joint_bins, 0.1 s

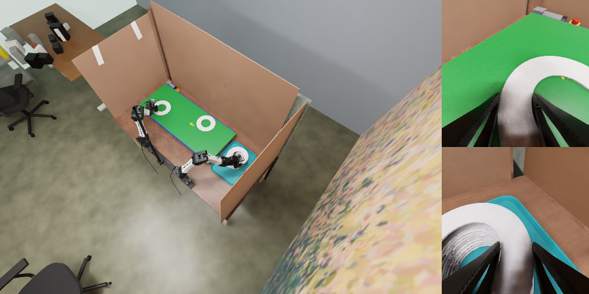R joints -38 126 78 10 -9 -6, 467 -588 71, 71 -39 -59, -48 -88 0, 49. L joints 39 107 44 25 -1 -1, 356 538 68, 63 50 -60, 63 -78 1, 51. Camera -278 -984 2001, 34 30 -89, 66 -75 0

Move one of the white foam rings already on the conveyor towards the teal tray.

129 125 132 118 129 129 122 128 123 132 118 128 128 128
